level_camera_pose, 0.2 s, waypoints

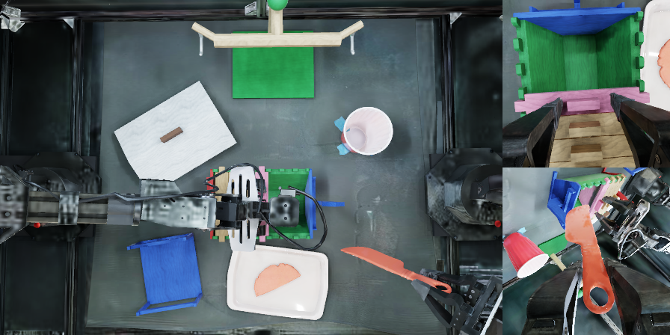R 265 651 -143, -74 57 37, -68 -64 -37, 21. L 5 787 -26, 43 90 0, 0 0 -100, 49. Camera 900, -2 100 7, 100 2 0
R566663214426557537432436463021 L501697244543590500500500400049

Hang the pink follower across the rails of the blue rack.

R566663214426557537432436463000 L501698244542591500500500400007
